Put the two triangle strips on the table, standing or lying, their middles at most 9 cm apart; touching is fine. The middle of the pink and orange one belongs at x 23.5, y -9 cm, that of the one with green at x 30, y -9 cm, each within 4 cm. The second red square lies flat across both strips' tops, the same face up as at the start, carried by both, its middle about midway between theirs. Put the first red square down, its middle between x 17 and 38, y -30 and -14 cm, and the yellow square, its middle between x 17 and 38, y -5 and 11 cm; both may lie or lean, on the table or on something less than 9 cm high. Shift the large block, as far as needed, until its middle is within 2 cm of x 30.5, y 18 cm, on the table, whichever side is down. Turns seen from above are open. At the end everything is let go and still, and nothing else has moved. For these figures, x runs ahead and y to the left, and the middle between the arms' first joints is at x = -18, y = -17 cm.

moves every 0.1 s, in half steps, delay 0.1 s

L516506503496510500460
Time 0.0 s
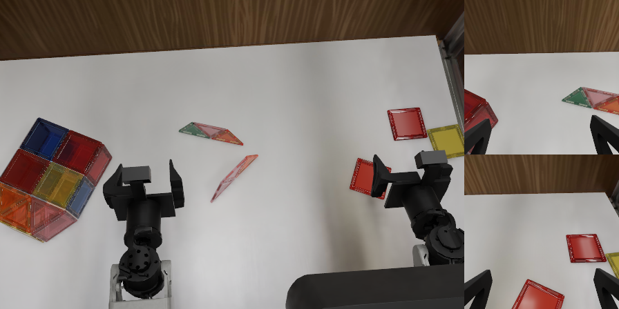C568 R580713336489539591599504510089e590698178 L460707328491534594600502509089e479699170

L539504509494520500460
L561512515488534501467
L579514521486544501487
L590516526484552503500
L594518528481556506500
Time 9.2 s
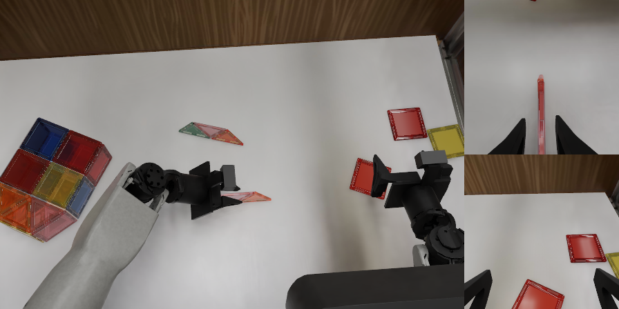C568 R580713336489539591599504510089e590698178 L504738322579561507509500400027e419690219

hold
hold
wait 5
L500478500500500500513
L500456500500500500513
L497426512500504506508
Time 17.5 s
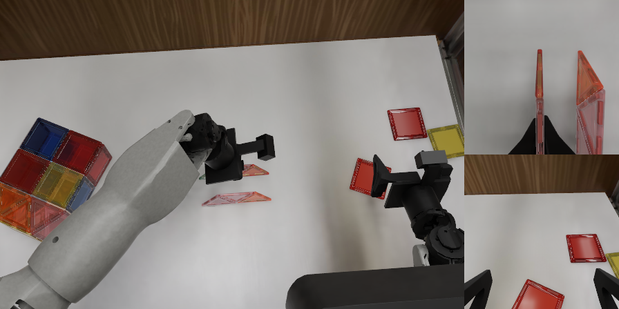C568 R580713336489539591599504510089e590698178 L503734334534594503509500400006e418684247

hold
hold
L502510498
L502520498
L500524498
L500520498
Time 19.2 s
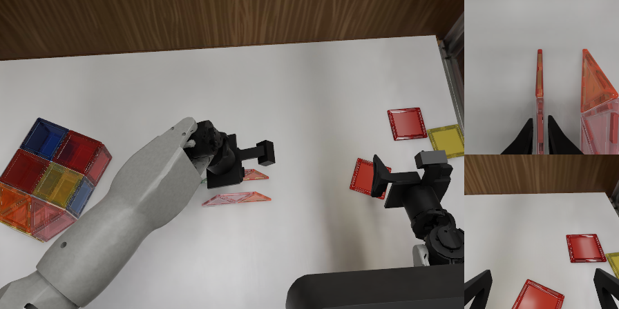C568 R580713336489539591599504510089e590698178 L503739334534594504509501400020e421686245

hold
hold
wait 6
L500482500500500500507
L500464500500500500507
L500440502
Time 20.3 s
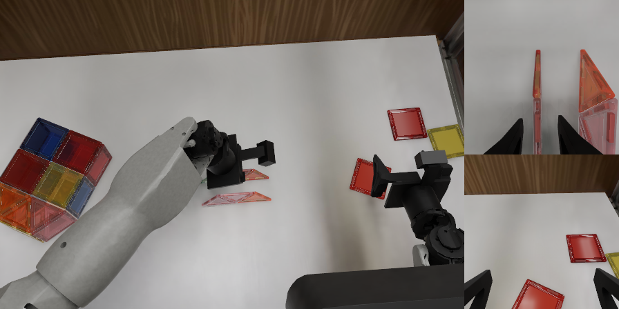C568 R580713336489539591599504510089e590698178 L504738333534594502508500400033e420686245

L495422508504498500500
L493418513506498500500
L495426510506500500500e491490509
L498446506e500498504
L500462504
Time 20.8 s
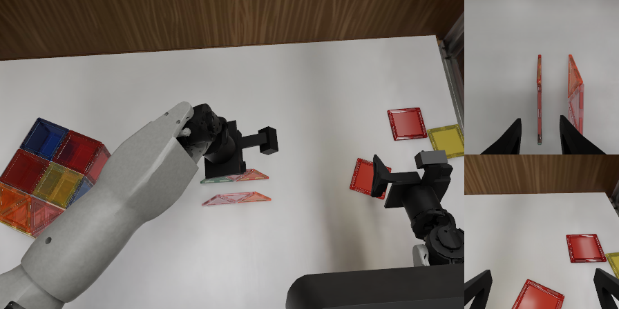C568 R580713336489539591599504510089e590698178 L503721334534594505509502400034e417683248

L502484498
L502494498
hold
hold
L496498506e500500498
L479498516504500500500e499502494
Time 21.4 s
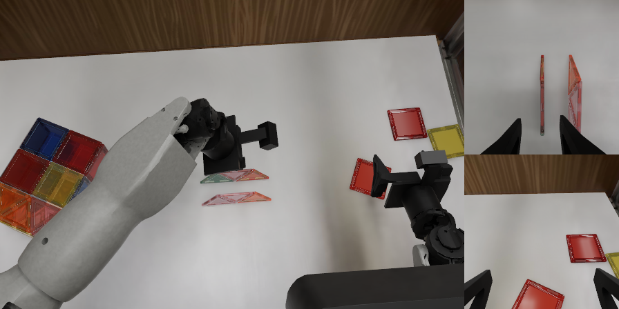C568 R580713336489539591599504510089e590698178 L503718334534594505509502400034e417682248

L455498532508502501500e497504488
L426498546512504503500e496504482
L402506550512504505500e496506476
L380510546509506507500e494506471
L354514542509506509500e493506467
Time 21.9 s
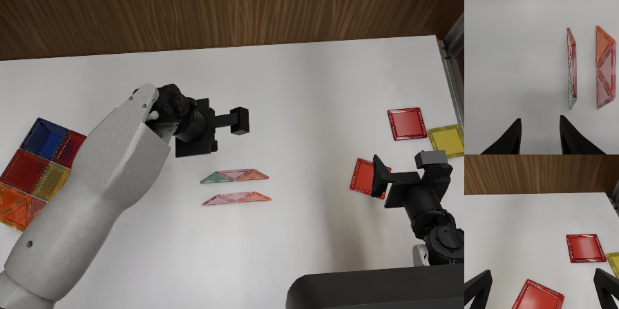C568 R580713336489539591599504510089e590698178 L487716345533593512504512401034e417683245

L333518532509508511500e491506461
L314522517507508515500e489504459
L304526498503508518500e488502457
L297526479498508520500e488502457
L294526463496508520500e488502457
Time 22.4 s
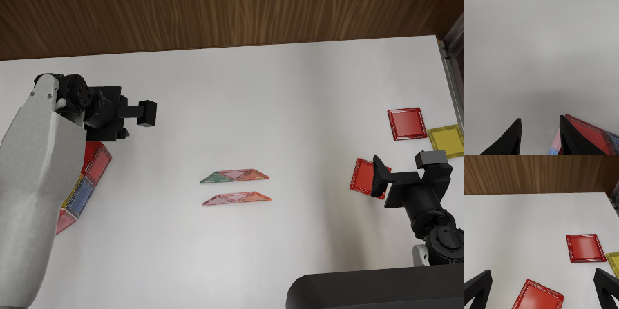C568 R580713336489539591599504510089e590698178 L441718351523596518494520402034e414684236

L300526447494506520500e488500455
L313524434492506519500e488498457
L331520428491506517500e489498461
L355518428491506515500e491498465
L383514436491504511500e492498471
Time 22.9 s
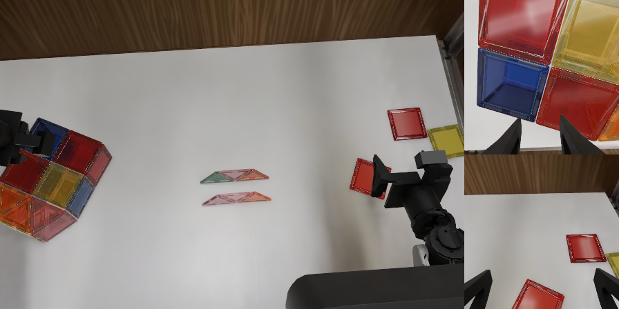C568 R580713336489539591599504510089e590698178 L393721338508599513485514402034e412684227

L414512449493504509500e494498479
L452508468496502506500e497498488
L485506485e499500494
L498502498
hold
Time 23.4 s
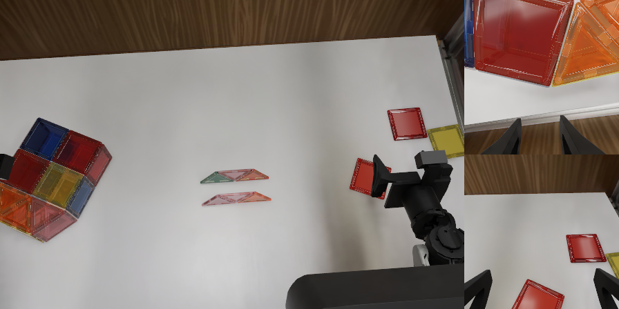C568 R580713336489539591599504510089e590698178 L377723329502600509483509402034e410684222

hold
hold
L500508500498502500540
L500518500496504500540
L498534498494504501534e469472491
L496542498494504501515e461466491
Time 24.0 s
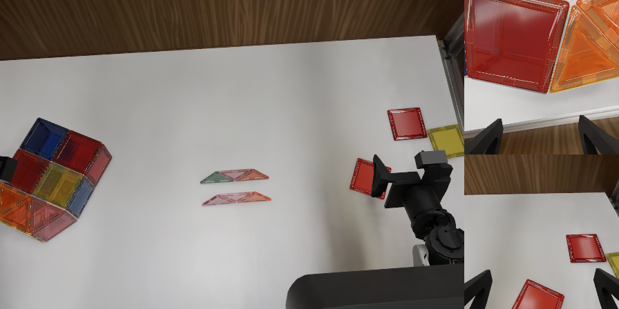C568 R580713336489539591599504510089e590698178 L378726328502600507481507402072e410683222

L487546491492506505506
L481548490492506505500
L502536494494504501500e486486501
L526520500e482484497
L524500502
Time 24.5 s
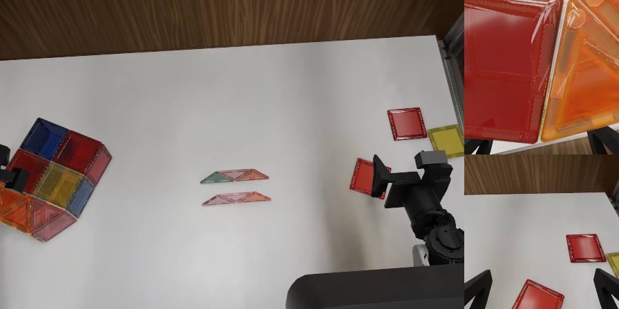C568 R580713336489539591599504510089e590698178 L379738327501600500476500403081e405679222

L524498502
L534500503
L540502501e486488495
L550504502e484484495
L552504500
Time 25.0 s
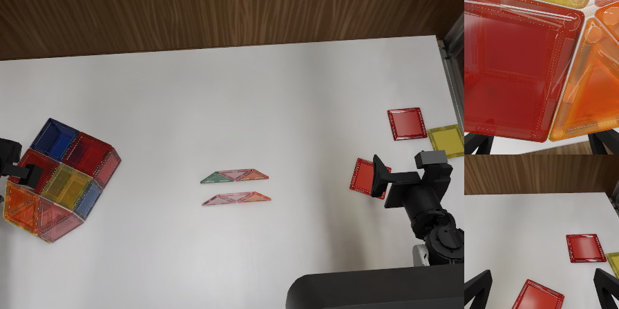C568 R580713336489539591599504510089e590698178 L385737328500600501477501403082e404678221

L542500501
L548502504
L554504504e494494501
L556506505e490488503
L552502504
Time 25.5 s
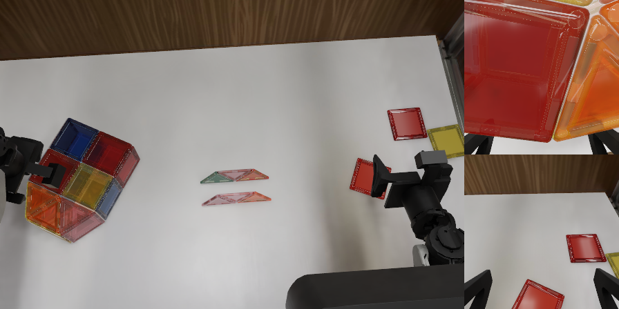C568 R580713336489539591599504510089e590698178 L396736329499600500476500403082e403677221

L546498508
L548502506
L556504507e495494510
L546504506e489488509
L532502505
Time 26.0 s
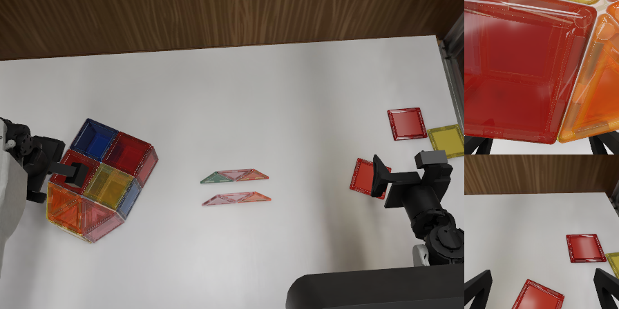C568 R580713336489539591599504510089e590698178 L406737330499600500476500403082e402676221

L514500501
L508500501
L506502500
L506502500
L506502500
L506504500
L506502500
L504502498
L504502500
hold
L494488501
L486476501
